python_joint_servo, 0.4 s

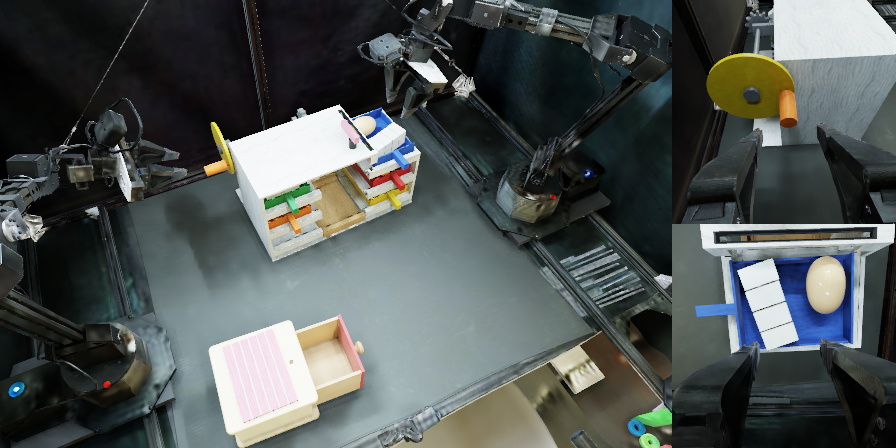R joints -50 -18 17 17 76 -52, 199 -218 251, 0 36 -93, 100 2 1, 47. L joints 83 -11 42 103 -71 -63, 265 233 219, 6 -93 -35, -100 -6 -1, 45. Camera -447 227 889, 54 -25 -80, -43 -90 0
right.servo_j([-0.879, -0.314, 0.302, 0.304, 1.330, -0.914])
right.gripper.move(0.047)
left.servo_j([1.444, -0.199, 0.738, 1.803, -1.235, -1.095])
left.gripper.move(0.045)

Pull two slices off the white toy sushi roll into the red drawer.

right.servo_j([-0.917, -0.255, 0.280, 0.338, 1.357, -0.963])
left.gripper.move(0.046)
